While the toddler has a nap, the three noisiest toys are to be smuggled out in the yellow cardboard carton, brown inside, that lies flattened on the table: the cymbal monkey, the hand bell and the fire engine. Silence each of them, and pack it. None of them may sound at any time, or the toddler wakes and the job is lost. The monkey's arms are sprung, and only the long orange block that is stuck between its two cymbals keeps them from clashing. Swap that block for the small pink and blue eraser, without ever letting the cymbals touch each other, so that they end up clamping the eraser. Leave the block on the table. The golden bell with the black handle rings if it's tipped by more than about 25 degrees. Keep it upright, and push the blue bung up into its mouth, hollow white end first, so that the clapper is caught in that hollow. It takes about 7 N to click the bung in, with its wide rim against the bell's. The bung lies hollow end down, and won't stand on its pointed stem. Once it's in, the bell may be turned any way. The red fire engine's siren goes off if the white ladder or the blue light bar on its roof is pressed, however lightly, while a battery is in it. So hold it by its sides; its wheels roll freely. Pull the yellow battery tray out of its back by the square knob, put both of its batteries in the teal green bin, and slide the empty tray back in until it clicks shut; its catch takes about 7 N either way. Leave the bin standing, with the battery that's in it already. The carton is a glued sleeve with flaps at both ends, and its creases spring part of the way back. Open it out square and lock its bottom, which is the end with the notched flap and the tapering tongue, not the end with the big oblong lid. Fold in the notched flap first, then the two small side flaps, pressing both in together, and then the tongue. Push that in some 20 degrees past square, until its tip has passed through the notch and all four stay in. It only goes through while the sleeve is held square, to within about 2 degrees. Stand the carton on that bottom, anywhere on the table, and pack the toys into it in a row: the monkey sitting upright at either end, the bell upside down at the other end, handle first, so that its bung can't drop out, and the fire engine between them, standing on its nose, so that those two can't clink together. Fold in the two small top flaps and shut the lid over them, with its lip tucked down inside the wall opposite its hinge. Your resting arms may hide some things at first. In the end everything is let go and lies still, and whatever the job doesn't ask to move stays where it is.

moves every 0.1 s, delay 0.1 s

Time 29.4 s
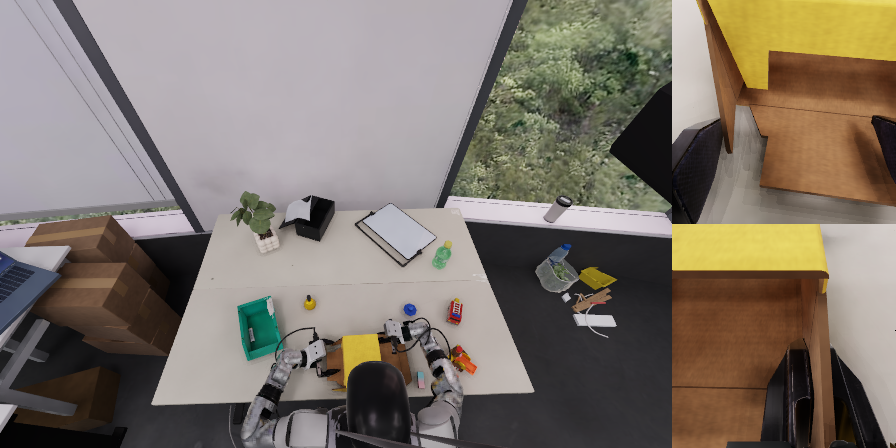C550 R529755334408539496495498600003e578723292 L501754320586549516519498402084e448725269

R500503499 L512503483501515498500
R500504499 L514505487500508499500
R500503499 L500503487499503500500
R500503499 L485500486
R499503499 L477497483
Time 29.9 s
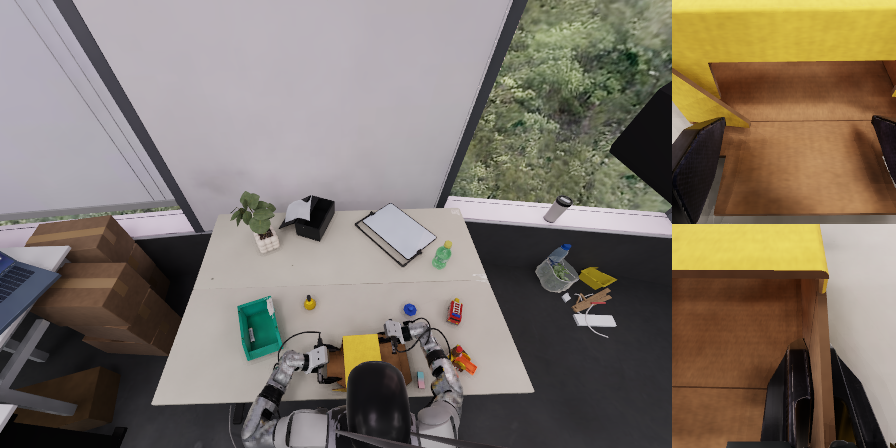C550 R529755334408539496495497600003e578723292 L503754314588547505506498400084e448725268

R500503499 L477494484
R500503499 L488496479
R500503499 L498496476
R500503499 L510498483
R500503499 L517499492
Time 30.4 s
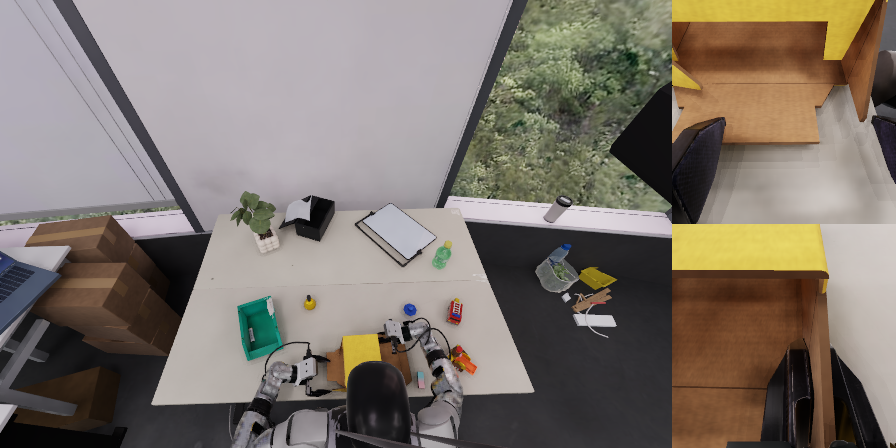C550 R529755334408539496495497600003e578723292 L496753305588547504506497400084e445721260

R500503499 L517502506
R500503499 L515506513
R500503499 L511506519
R500503499 L508508519
R500504499 L510508514
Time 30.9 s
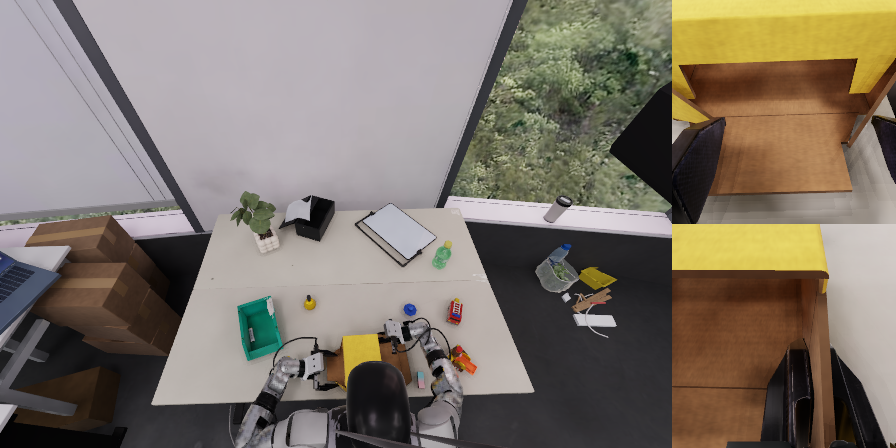C550 R529755334408539496495497600003e578723292 L502752311589546505505500400084e446723264

R500503499 L513508509
R500503499 L517508504
R500503499 L520508501
R500503499 L500504497
R500503499 L482500494
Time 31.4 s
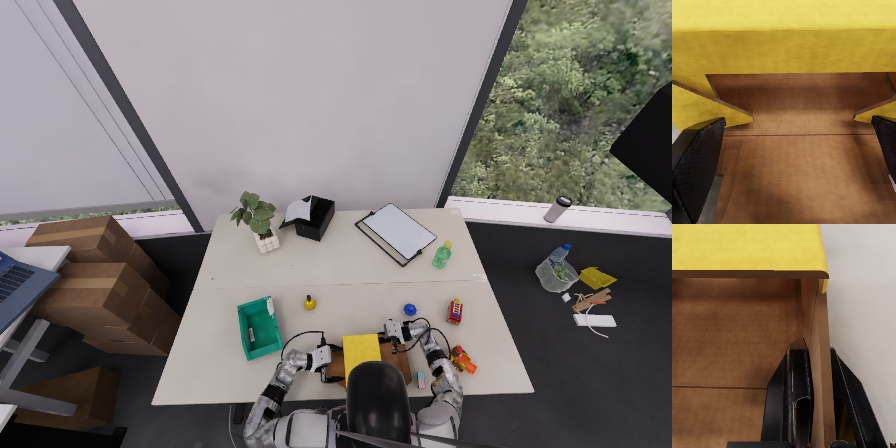C550 R529755334408539496495497600003e578723292 L507754315588547505506499400084e449726269

R500503499 L471497494
R500503499 L477495498
R500503499 L481496498501500498466
R500503499 L483498498501500498466
R500503499 L484500498500500498480
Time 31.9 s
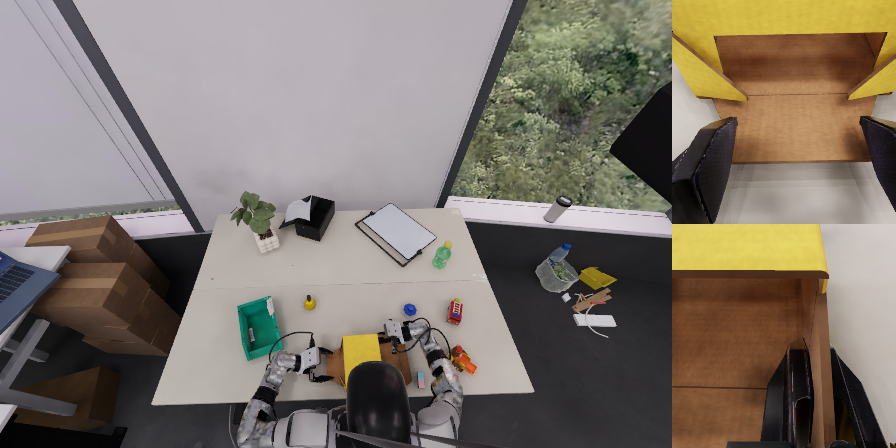C550 R529755334408539496495497600003e578723292 L497753314588547504506499400062e446723267

R500503499 L487500498
R500503499 L489501498500500498500
R500503499 L490501498
R500503499 L491501498
R500503499 L492501498
